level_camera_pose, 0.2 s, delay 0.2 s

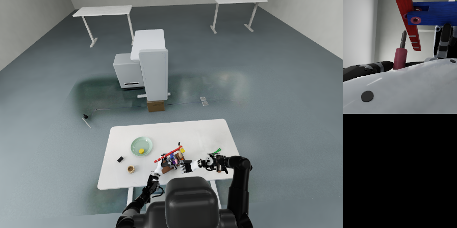R 18 1045 426, -94 -21 28, -20 98 7, 15, tips -26 119 184, -32 161 205, -38 125 157, -59 130 148, -79 136 140. L -25 1109 499, 88 -29 37, -36 8 93, 26, tips 10 117 196, 12 177 203, 23 127 151, 45 133 146, 66 138 140. Camera 1238, -2 76 65, 100 2 0
R505761356406479528480598507015t500500500i500500500m500500500r500500500l500500500 L494777375588471537464508593026t500500500i500500500m500500500r500500500l500500500

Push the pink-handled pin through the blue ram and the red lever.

R505761356406479528480598507000 L493775375588471537464507593000t500499500
